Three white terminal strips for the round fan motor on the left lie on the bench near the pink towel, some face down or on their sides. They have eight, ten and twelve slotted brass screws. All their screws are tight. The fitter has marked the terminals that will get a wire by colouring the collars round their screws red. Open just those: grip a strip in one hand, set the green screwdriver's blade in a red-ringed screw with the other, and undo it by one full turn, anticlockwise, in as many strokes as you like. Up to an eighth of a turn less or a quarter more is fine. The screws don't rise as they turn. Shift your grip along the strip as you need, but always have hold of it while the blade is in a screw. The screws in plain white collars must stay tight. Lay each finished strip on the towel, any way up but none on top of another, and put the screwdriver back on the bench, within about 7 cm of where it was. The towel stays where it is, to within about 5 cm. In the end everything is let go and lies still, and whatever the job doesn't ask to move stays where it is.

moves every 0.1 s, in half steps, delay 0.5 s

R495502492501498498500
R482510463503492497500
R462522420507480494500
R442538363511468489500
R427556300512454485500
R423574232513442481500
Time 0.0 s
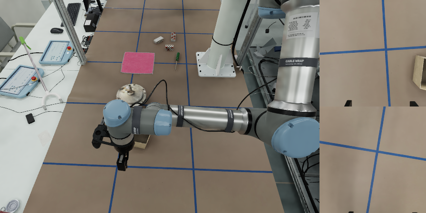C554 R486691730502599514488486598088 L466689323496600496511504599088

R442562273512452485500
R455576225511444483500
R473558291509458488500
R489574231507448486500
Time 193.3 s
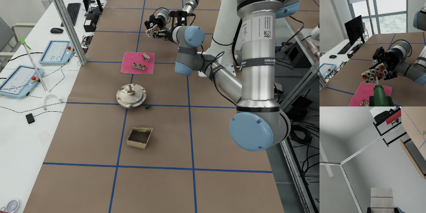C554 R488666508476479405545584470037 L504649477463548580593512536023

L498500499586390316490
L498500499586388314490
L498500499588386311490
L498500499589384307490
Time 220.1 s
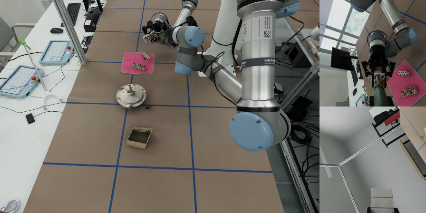C554 R484672503476479405545584470037 L504649477463548579551582474023

L498500499582392321490
L500500500585390318490
L500500500586388314490
L500500500587386313490
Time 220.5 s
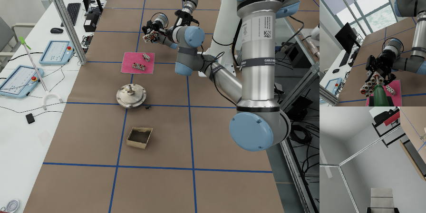C554 R484672503476479405545584470037 L504649477463548580589542516023

L500500500588384309490
L500500500592382306490
L498500499593380302490
L498500499594378300490
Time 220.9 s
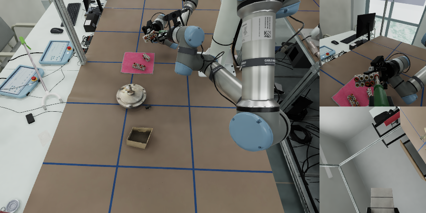C554 R484672503476479405545584470037 L504649477463548580584481550023

L498500499595376296490
L498502499597374293490
L498502499598372289490
L498502499599372287490
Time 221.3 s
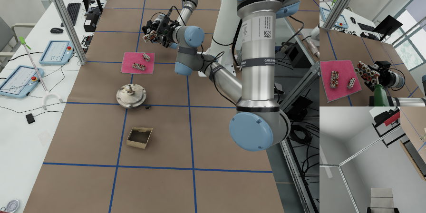C554 R484672503476479405545584470037 L504649477463548579538430560023

L498502499602370284490
L498502499603368280490
L497502501605366277490
L497502501606364273490
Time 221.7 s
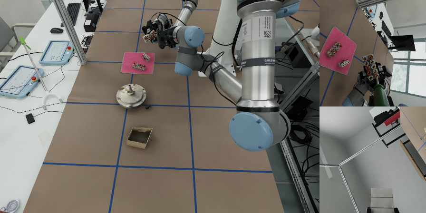C554 R484672503476479405545584470037 L504649477463548579474412541023

L499502502607362271490
L500502500608360267490
L500502500610358263490
L500502500611356260490
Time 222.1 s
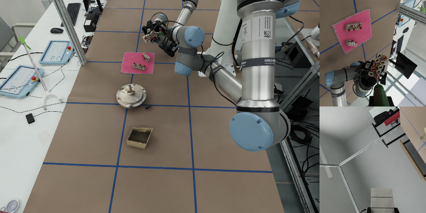C554 R484672503476479405545584470037 L504649477463548579422437502023

L500502500597374293490
L500502500580394325490
L500502500566414358490
L500500500551434391490
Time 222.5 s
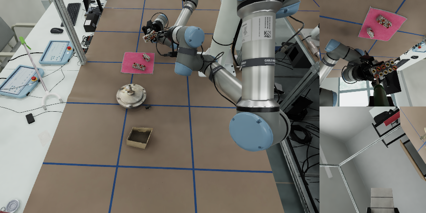C554 R484672503476479405545584470037 L504649477463548579408492462023

L500500500535452423490
L500500500521472455490
L500500500511484476490
L500500500504492489490
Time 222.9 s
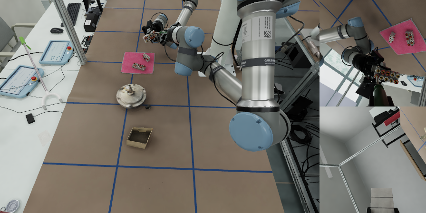C554 R484672503476479405545584470037 L504649477463548579438551440023

L500500500502496494490
hold
hold
hold
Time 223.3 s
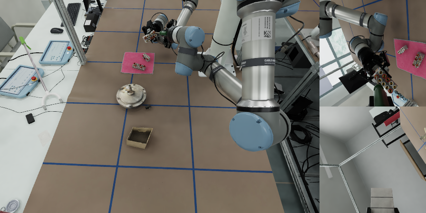C554 R484672503476479405545584470037 L504649477463548579476577442023

hold
R499502504 L498500499496508511490
R497504507 L498500499490514522490
R496506511 L498500499487518529490
